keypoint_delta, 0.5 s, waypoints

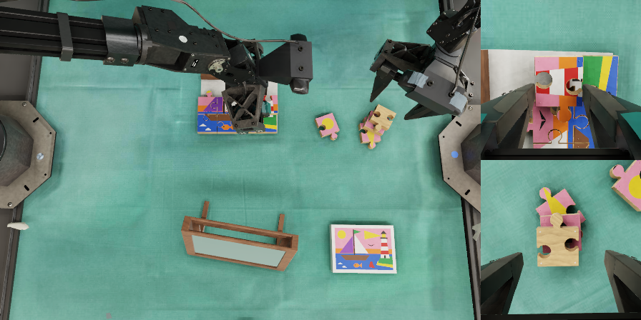R 264 588 211, -22 92 -33, -87 -3 49, 62. L 40 622 230, 39 92 -1, 1 -1 -100, 35. Camera 664, 0 98 19, 100 0 0

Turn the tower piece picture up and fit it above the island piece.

R497504487504498496497499501 L500502503500500511500500488
